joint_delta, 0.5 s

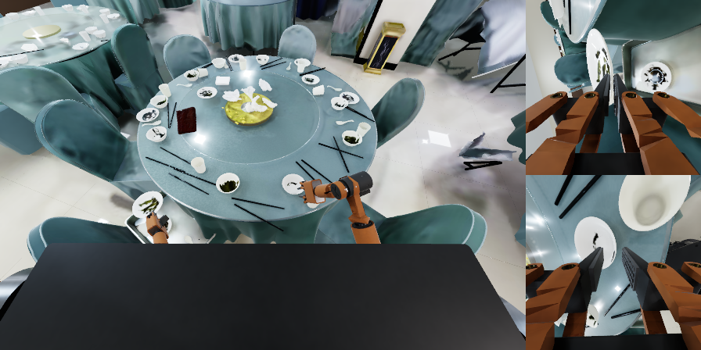R joints 113 -85 -109 -102 9 96 99, 430 -181 97, 44 10 -89, -87 -20 -45, 26. L joints -59 -84 118 -103 72 68 -6, 353 509 10, 61 58 -53, -40 -35 -85, 5. Torso joints 27. Base. Camera 58 -1 823, 54 -1 -84, 0 -100 1

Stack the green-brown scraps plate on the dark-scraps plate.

R500500500500500500500502 L477523460584430444453495 B500500500
